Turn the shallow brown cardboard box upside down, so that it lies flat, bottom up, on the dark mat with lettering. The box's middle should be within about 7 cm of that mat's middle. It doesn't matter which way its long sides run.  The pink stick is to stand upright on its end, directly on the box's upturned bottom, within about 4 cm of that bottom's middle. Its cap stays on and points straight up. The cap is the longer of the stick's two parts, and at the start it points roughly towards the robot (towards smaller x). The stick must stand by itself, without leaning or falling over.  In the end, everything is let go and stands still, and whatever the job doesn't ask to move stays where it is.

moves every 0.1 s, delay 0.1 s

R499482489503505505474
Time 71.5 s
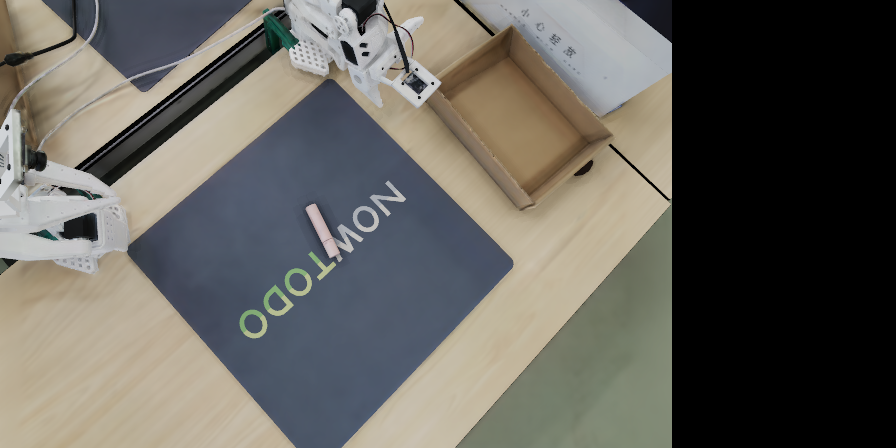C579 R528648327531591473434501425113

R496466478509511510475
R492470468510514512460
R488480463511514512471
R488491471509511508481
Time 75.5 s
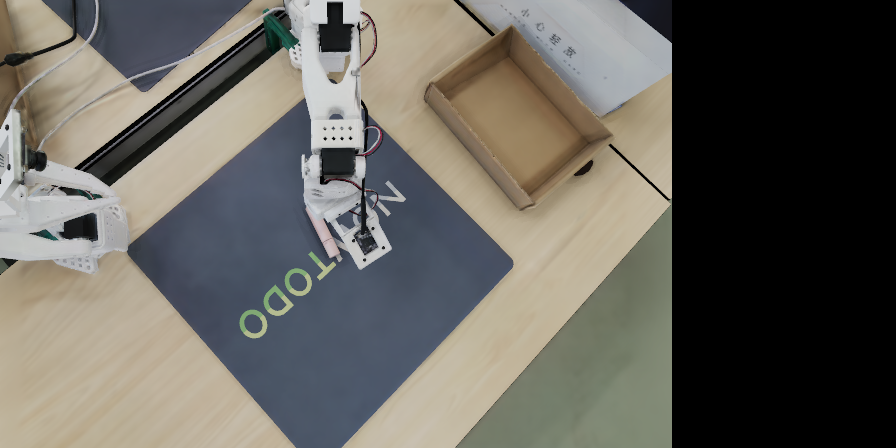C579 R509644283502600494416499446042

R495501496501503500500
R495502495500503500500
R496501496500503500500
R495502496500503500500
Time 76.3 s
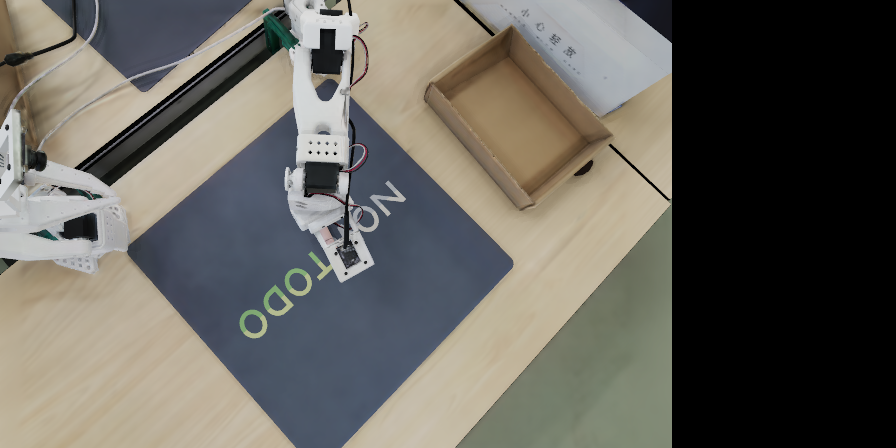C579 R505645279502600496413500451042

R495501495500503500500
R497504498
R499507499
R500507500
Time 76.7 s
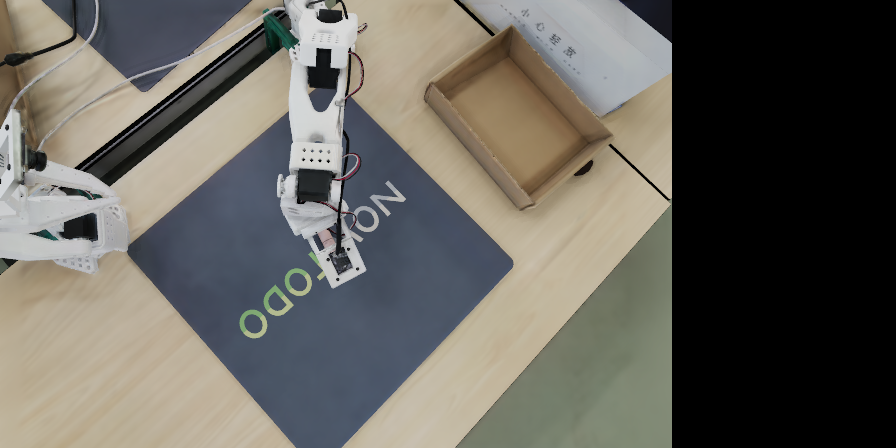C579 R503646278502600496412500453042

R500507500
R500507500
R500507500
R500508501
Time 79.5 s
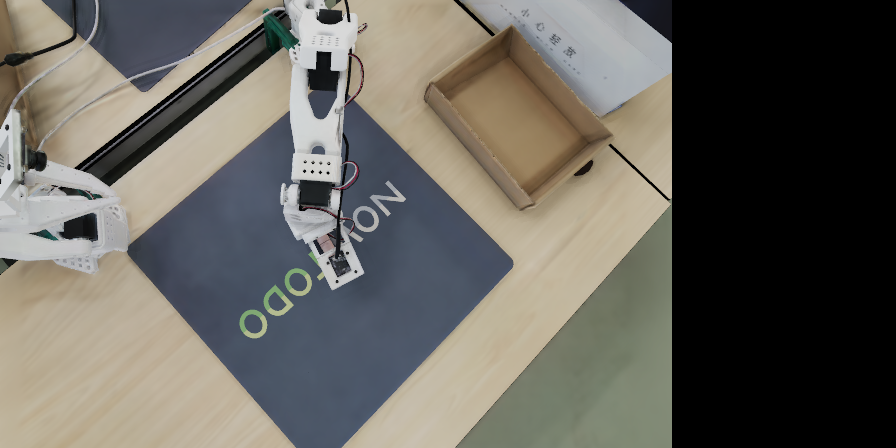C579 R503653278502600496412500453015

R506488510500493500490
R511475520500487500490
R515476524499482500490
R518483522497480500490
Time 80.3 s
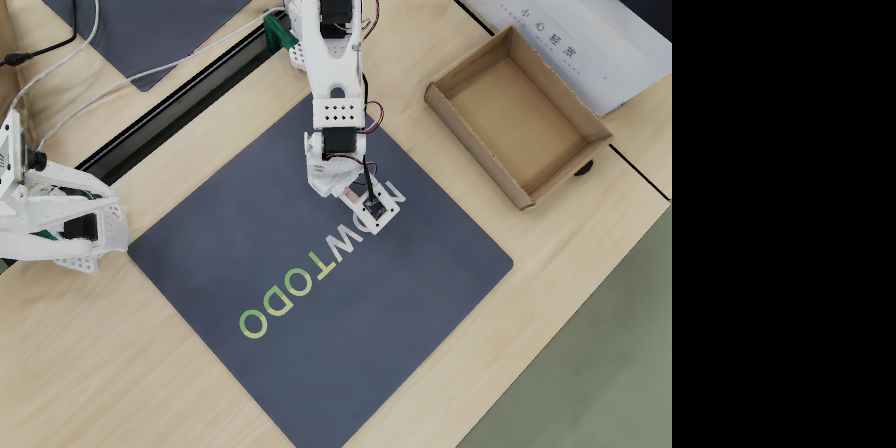C579 R510646295502600502433502426015

R515498519497480500490
R515500518497480500490
R514503518498480500490
R513504517498481499490
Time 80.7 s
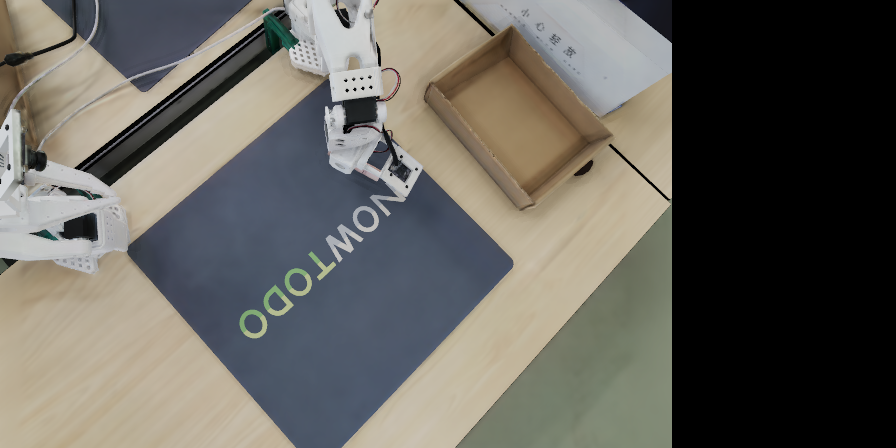C579 R515647304501600502454502411015

R509502510498488499490
R508502507497489499490
R508503506497488499490
R508503507498489499490
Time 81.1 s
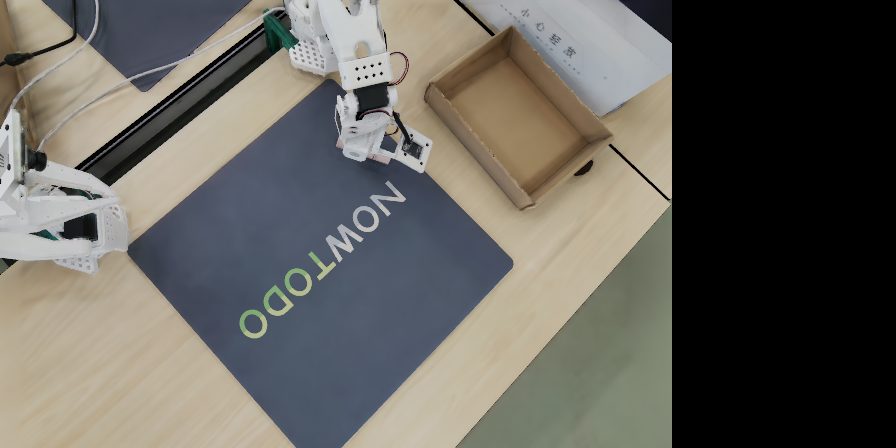C579 R517649309501600502470502405015

R507502505497491499490
R505500503497493499490
R503502500498496499490
R503504498498498499490
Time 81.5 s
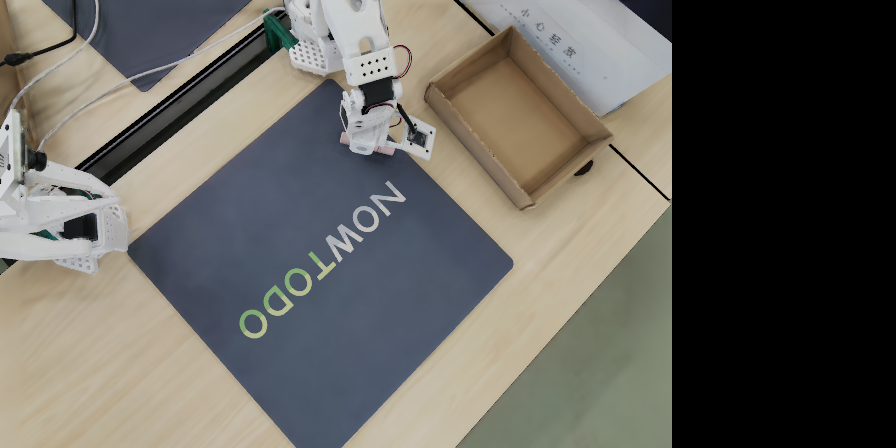C579 R519651311501600502478502403015

R503506498
R503506500
R502504500
R503501500
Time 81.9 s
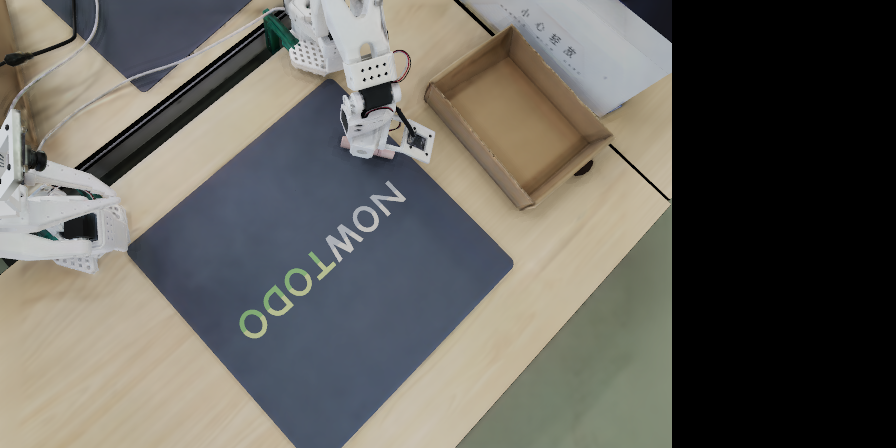C579 R519653310501600500478501403015

R503501500
R502500500
R502500500
R503500499
R503500499
R502500499
hold
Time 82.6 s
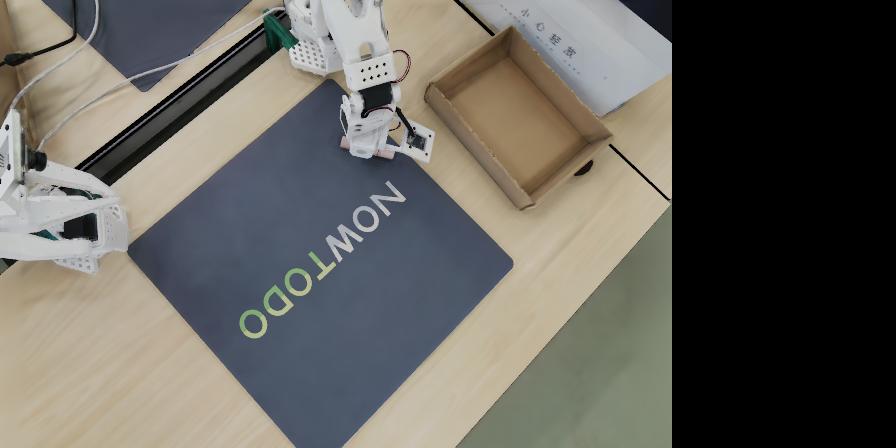C579 R519653310502600500478500403015

R502500500
hold
hold
R501500499499499500514
R501500500499499500514
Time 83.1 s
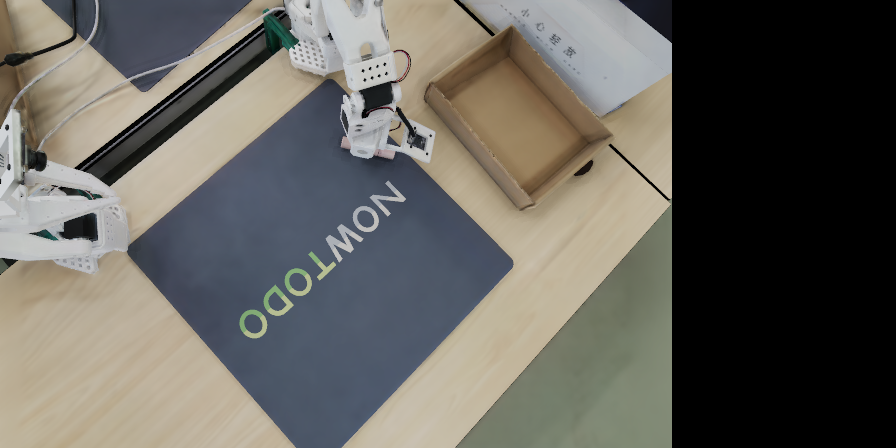C579 R519653310502600500478500402015

R500500500500500500512
R498501503
R498500503
R498501502
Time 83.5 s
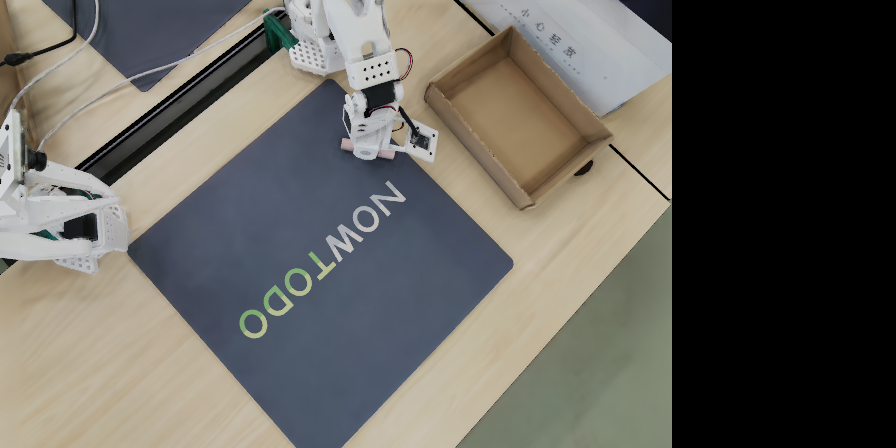C579 R520653309503600497480497402027

R498501502
R498498501501501500507
R498495500501501500507
R501476499499499499512
R505456498496498498509
R513462501490493495508
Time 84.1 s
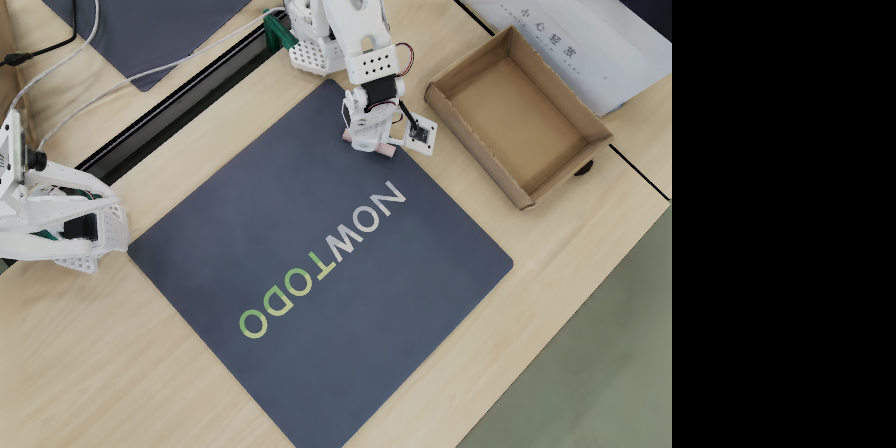C579 R519648312500600504481504402038

R519477509487487494500
R520487514489485494500
R520490515490486493500
R519493515491486493500
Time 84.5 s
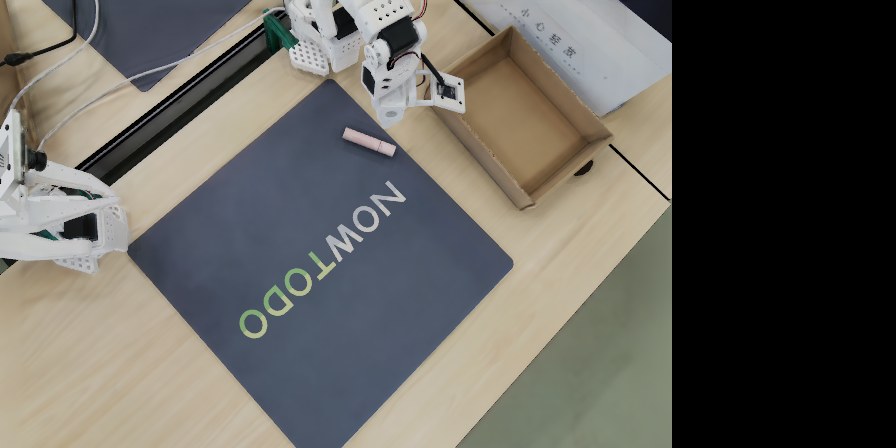C579 R526639317508599491500491400043

R519495514492485492500
R520496514493485492500
R521497514493485491500
R521497514493485490500
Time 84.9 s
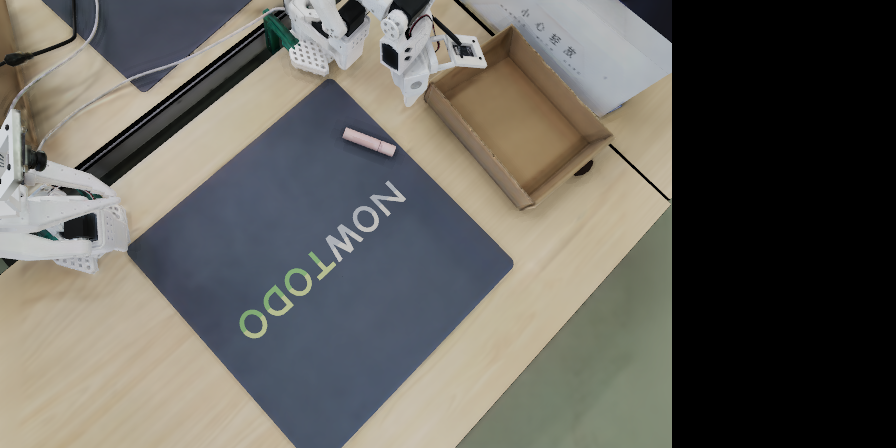C579 R534638324519597487522483404043

R522497515494485489500
R523497516495485489500
R523498517496485489500
R524498517497487489500
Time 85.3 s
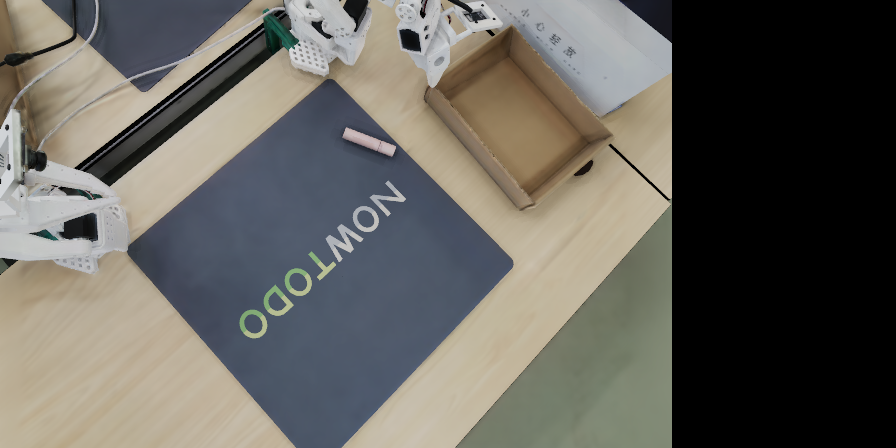C579 R542638331533593488541474412043

R522498517498489490500
R517498513499491492500
R513498510500494494500
R512498509500496494500
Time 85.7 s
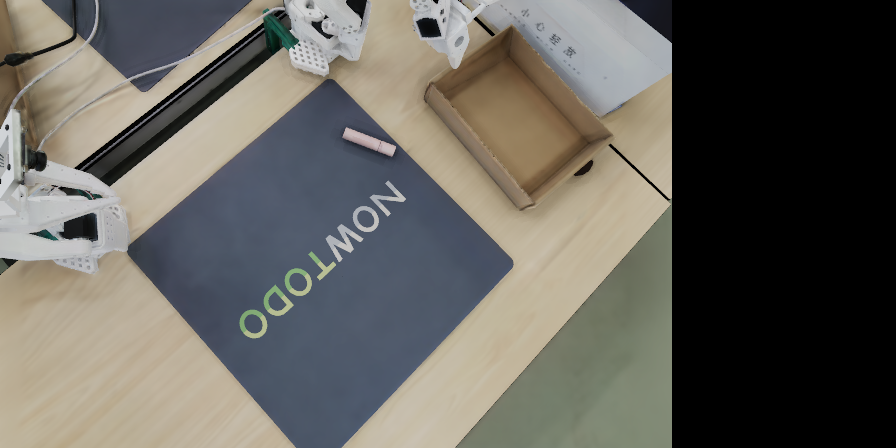C579 R549638338545589492551467420043

R511498507500497494500
R510498505500497495500
R508498505500498496500
R508497505500498495500
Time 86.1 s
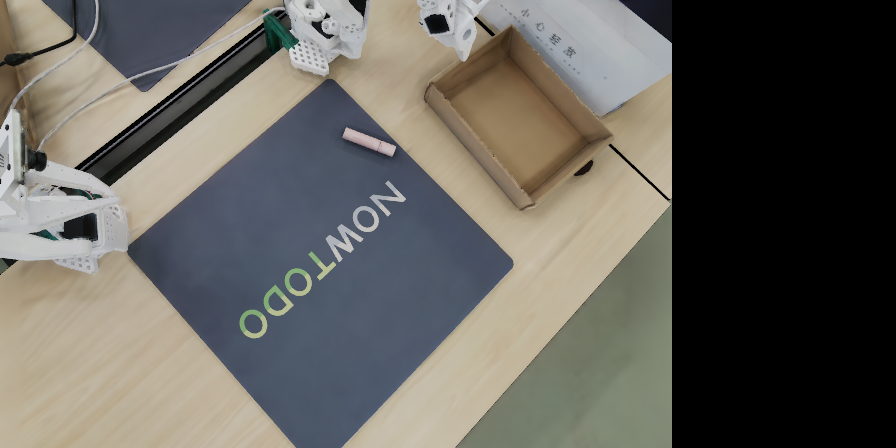C579 R552639341549587495554465423043

R509497504500498495500
R509497504500498495500
R507497504500499496500
R505496501500500496500
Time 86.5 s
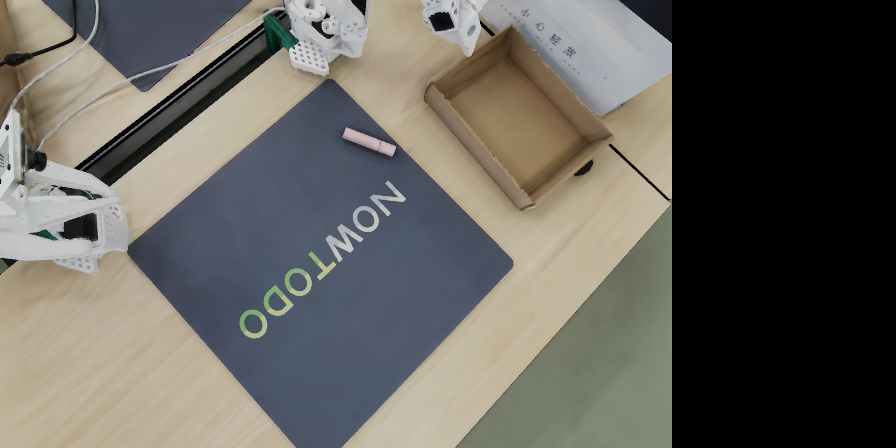C579 R554639343551586497556464425043

R504496500500501497500
R504495500500501497500
R504496499500501497500
R504496499500501497500
R503497500
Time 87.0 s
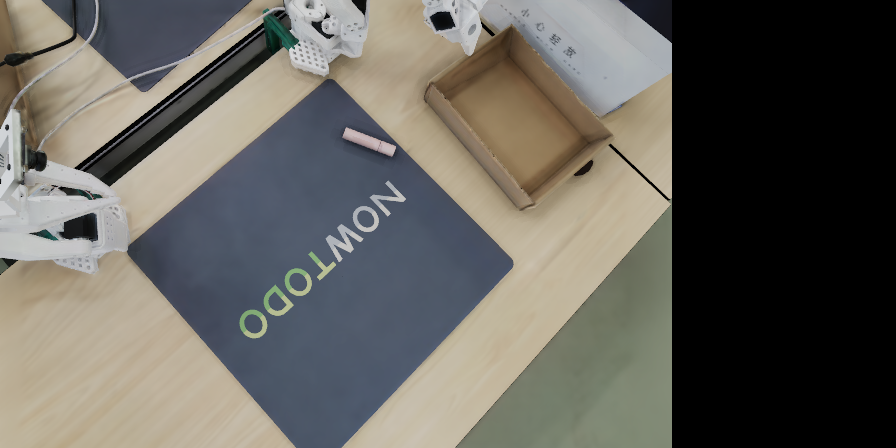C579 R555639343552585497556464425043

R502497500
R501498500
hold
hold
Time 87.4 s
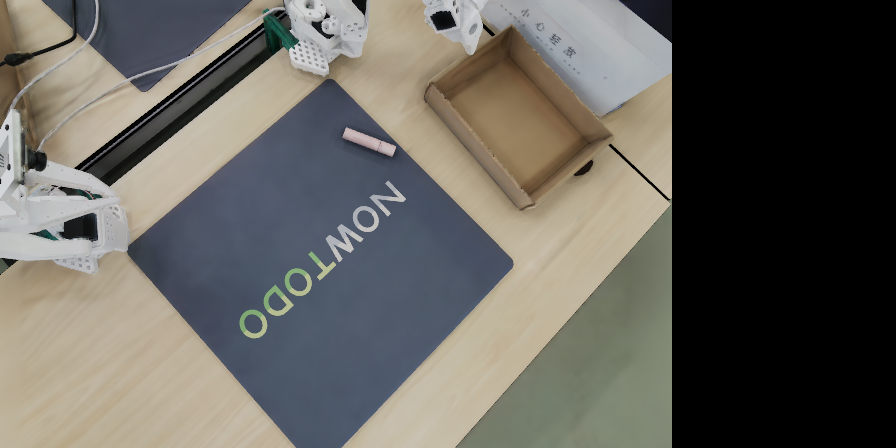C579 R555639343553585497555463425043

hold
R502504501
R503508503501500500500
R505514502
R506517500
R505517500
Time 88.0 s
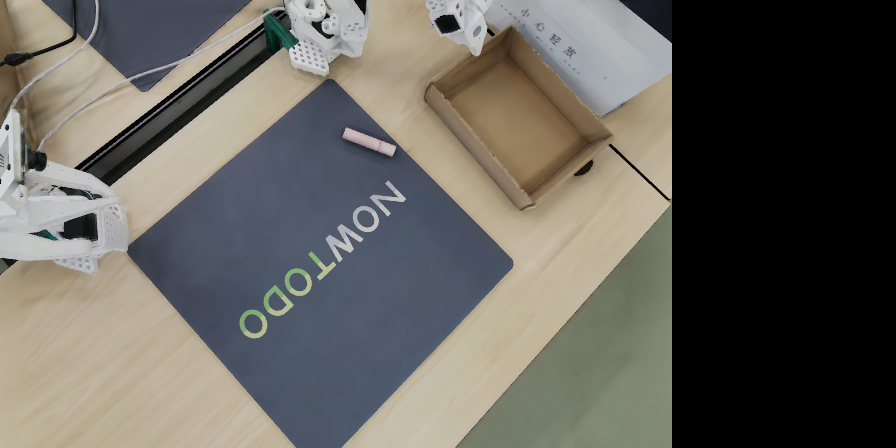C579 R558641344555583498554462425043

R502511500
R502508500
R504508500
R503508500
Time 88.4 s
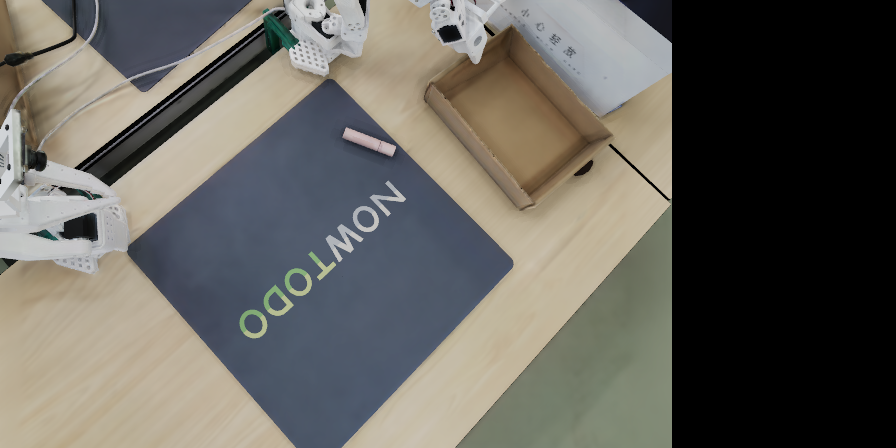C579 R560646344554584498555463425043

R503507500
R504506500
R503507500
R503506500
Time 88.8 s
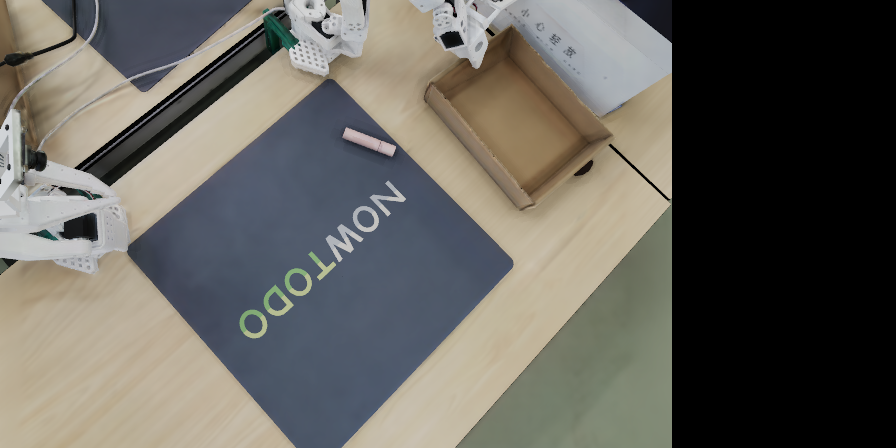C579 R561649344553584498555463425043

R501504500500500501460
R500501500500500501460
R500500500500500501468
R500500500500500501486
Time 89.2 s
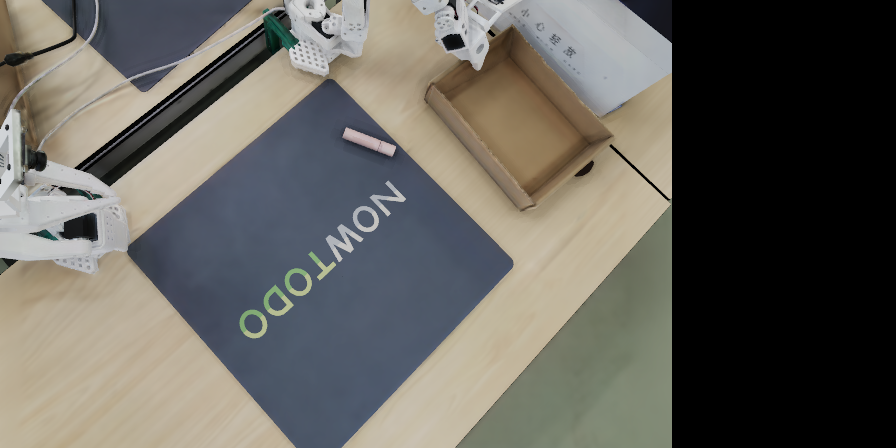C579 R562650344553584498555463425014

R500500499500500500486
R500500500500500500486
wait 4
R503476496501503495490
R507453493501506490490
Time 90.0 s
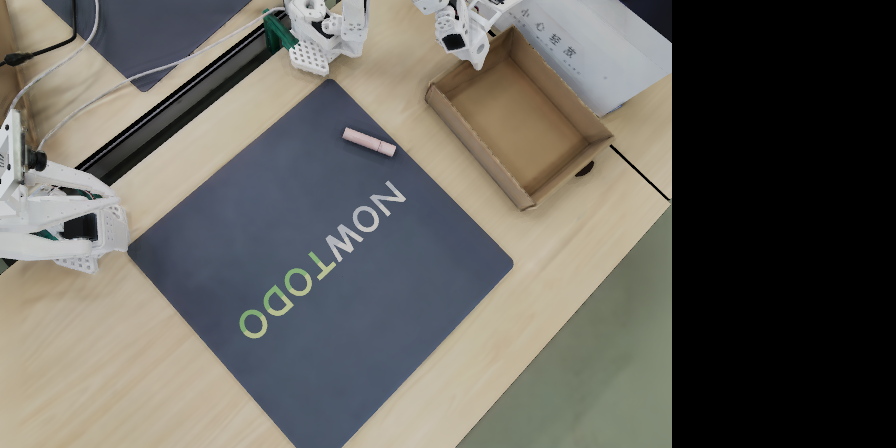C579 R561649344552585498555464424014

R513446488502511484490
R515449483503514483490
R511459480504516486490
R511463480505516485490
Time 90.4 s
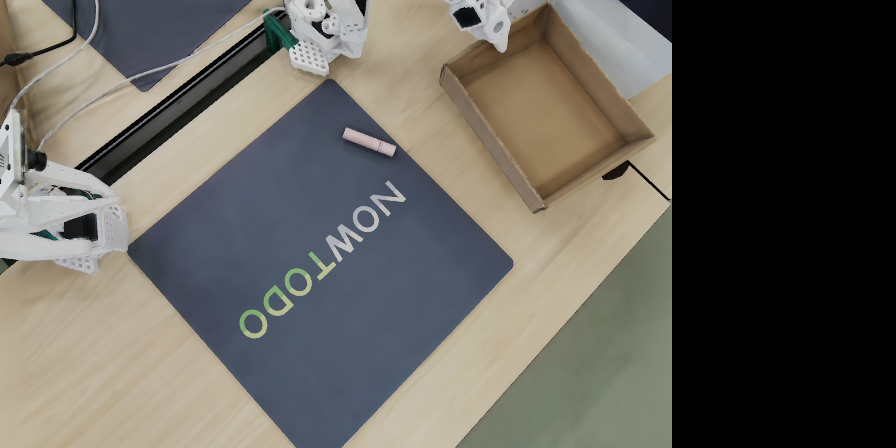C579 R565631340564576493538461416014

R509468478505517486490
R508471478505517487490
R507473478505516487490
R506475477505516487490
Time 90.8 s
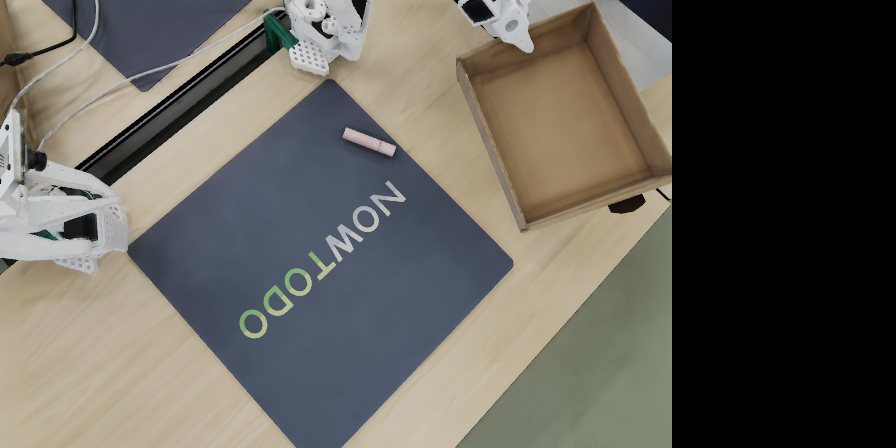C579 R569619332574565484511464407014

R504478477506516488490
R504479476506516487490
R503480476506516487490
R502480477506515487490
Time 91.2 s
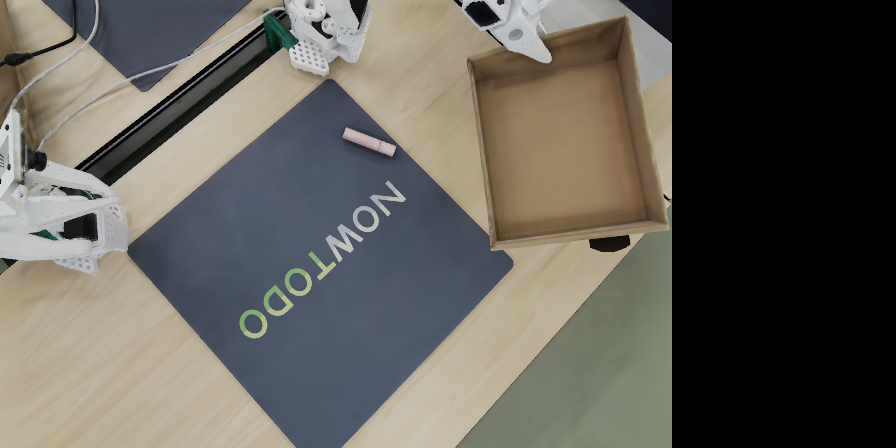C579 R571611324579556473485475404014

R500479478506515486490
R498479479507515486490
R496480479507515487490
R494480478506515487490
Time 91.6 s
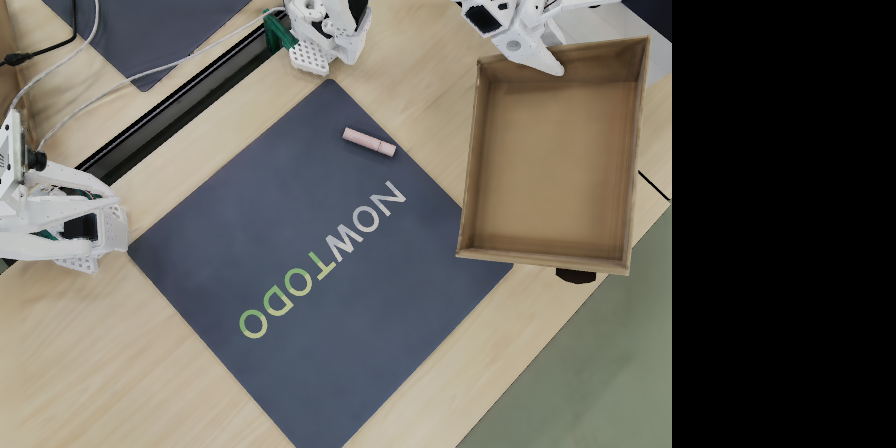C579 R571604316580546463463491408014

R493481477506515486490
R492480476506515486490
R490481476506515487490
R489481476505515486490
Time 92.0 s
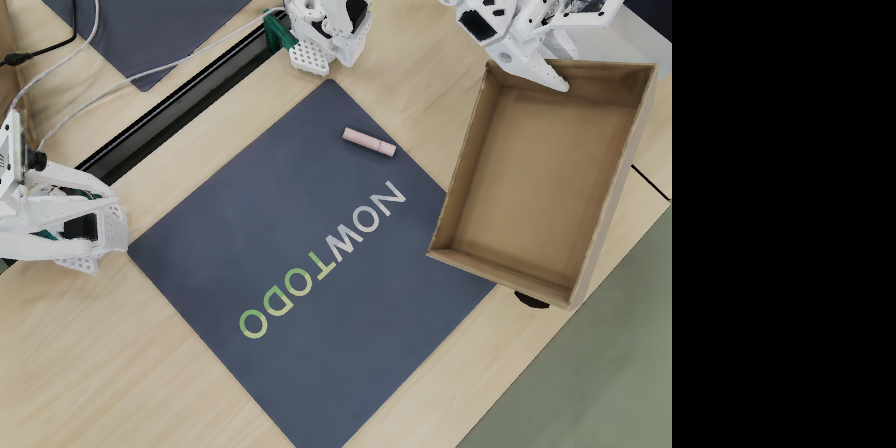C579 R569598308579537451445510417014

R488482475505515486490
R487482475505515486490
R486483475505515486490
R485483475505514486490
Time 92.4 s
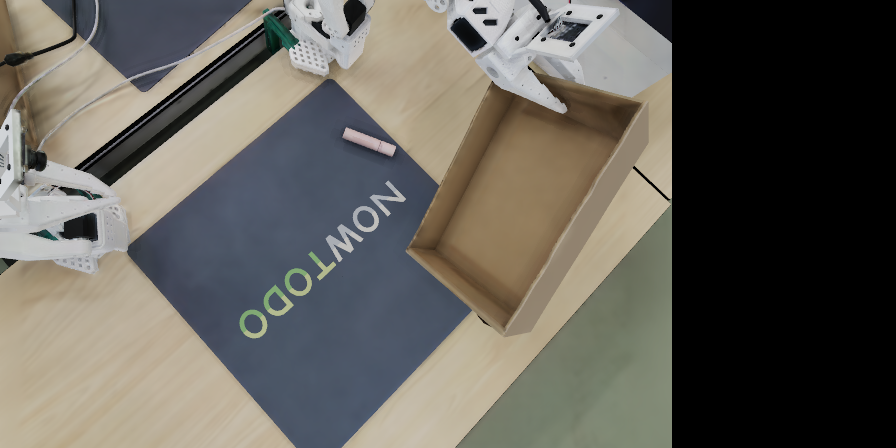C579 R564592298574529439433529432014

R483484475505514486490
R482484475504514485490
R482486475504514485490
R482487476504513485490
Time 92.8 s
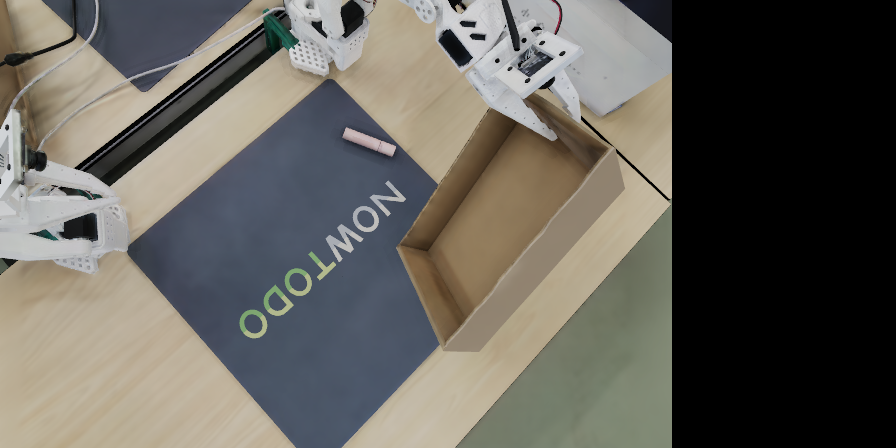C579 R559587289566522428429549450014

R480488477503513484490
R479488477502513484490
R478490477502513484490
R477491477502513484490
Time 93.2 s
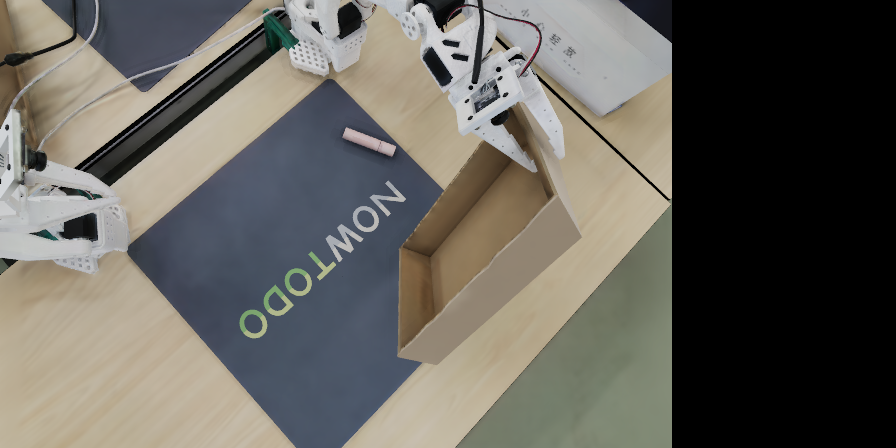C579 R552584279556515419434567467014

R476493478502512483490
R475494479502512483490
R473496481501512483490
R471497483500512483490
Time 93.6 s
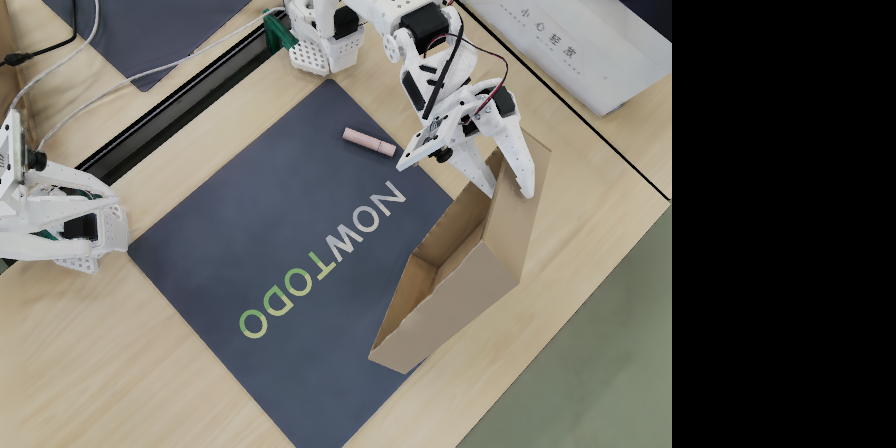C579 R543583271545508411448583481014

R469502485501512484490
R467505485502512484490
R466505487501512484490
R464506488500512484490
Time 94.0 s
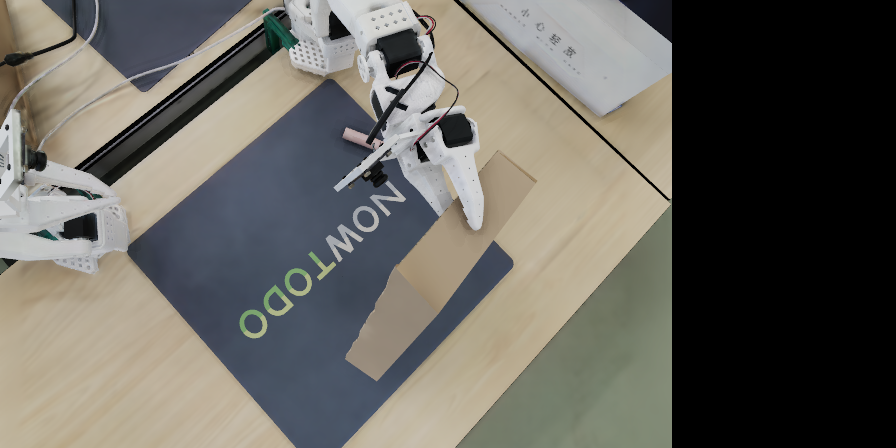C579 R532584264531502405467594491014

R464508490499512484490
R463510491498512484490
R476506494499508491490
R476508495498508492490
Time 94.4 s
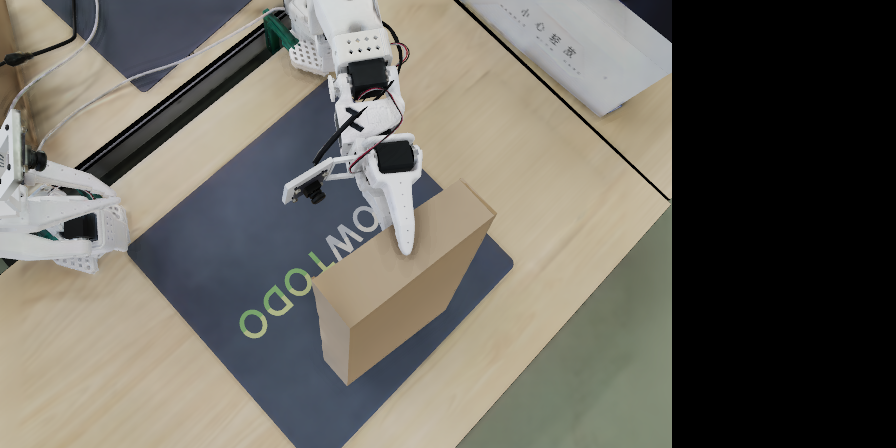C579 R519588260516497401487599495014

R472510495497509488490
R473510495498508490490
R482511497498505494490
R486511498497504495490
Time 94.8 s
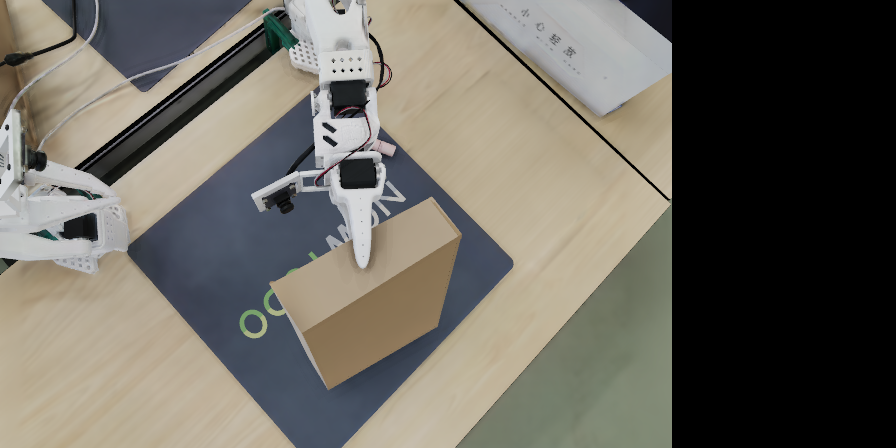C579 R511592258506494400500600494014

R487512499498504496490
R489508499498503497490
R490506499498503498490
R491505500498503498490
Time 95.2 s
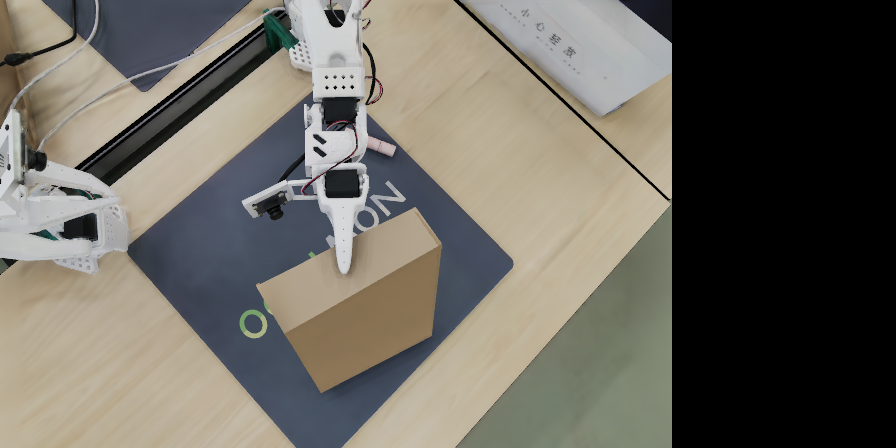C579 R507597257503492400505600492014

R491504500498503498490
R492504500499503498490
R491504500499503498490
R492504500499502498490
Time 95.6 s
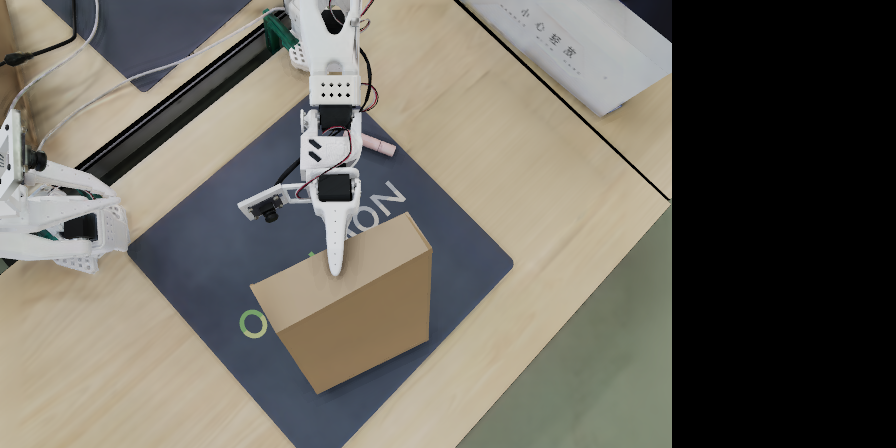C579 R506599257501491400508599491014

R494502500
R495500501
R496500501
R497499500
